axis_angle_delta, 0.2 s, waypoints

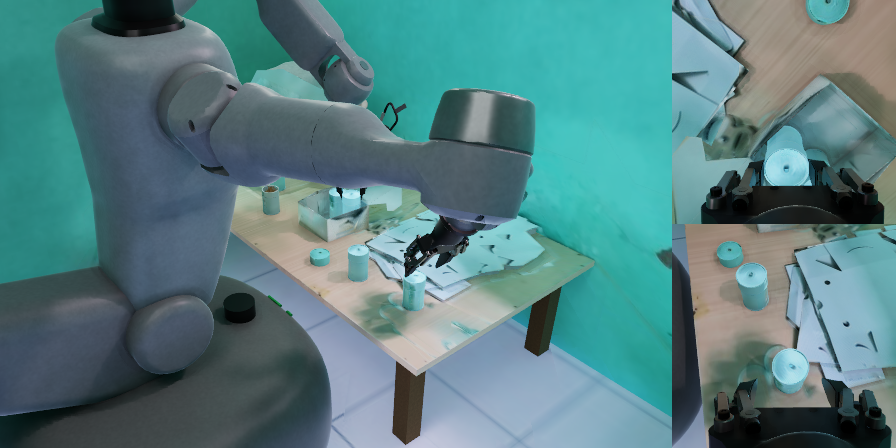R 367 -209 100, 8 49 -87, 99 -17 0, 64. L 457 123 78, 16 15 -98, -71 71 0, 40. Camera -324 -901 755, 51 70 -50, 81 -59 -1

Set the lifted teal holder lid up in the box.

right position: 0.1 0.0 -0.1; rotation: -0.26 -0.52 -0.81 0.2; gripper: 6.4
left position: 0.6 -0.5 -1.0; rotation: -0.46 -0.43 0.78 0.2; gripper: 0.0
